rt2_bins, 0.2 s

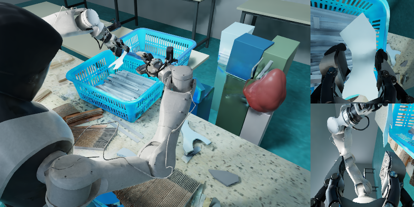R 539 -9 384, 11 99 -1, 6 -1 -100, 66. L 651 201 315, 57 -34 -75, 15 -85 50, 46. Camera -126 -639 888, 60 49 -64, 63 -78 0

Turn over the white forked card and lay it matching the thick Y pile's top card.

0 131 142 132 142 135 133 117 128 126 137 114 117 121 172
